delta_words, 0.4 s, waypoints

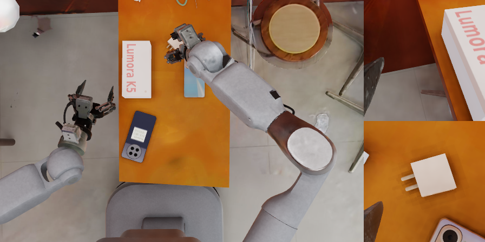R -8 1188 325, -25 89 37, 84 1 55, 88. L -263 1118 181, 18 49 85, 98 0 -21, 88. Camera 1254, 0 100 6, 100 0 0

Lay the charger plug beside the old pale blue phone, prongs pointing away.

R left 3 up 3 away 15 tipnear 5 ccw 10 tipright 4 L right 0 tipaway 0 close 1
